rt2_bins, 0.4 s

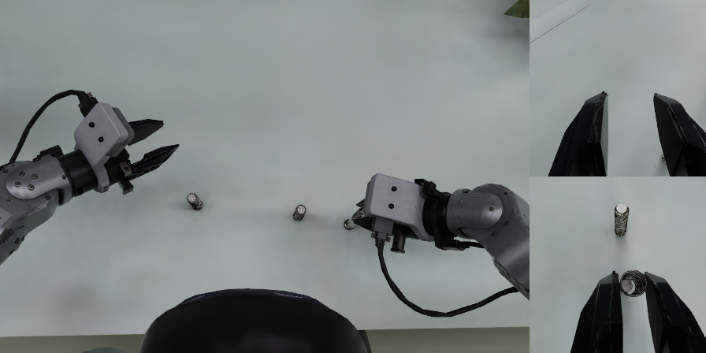R 204 -124 98, 14 64 -76, 98 -21 0, 17. L 295 137 146, 52 -73 -44, -81 -58 1, 32. Camera 99 7 718, 24 0 -97, 0 -100 0

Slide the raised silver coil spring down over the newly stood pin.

0 127 128 122 128 128 128 255 128 128 128 128 128 128 153
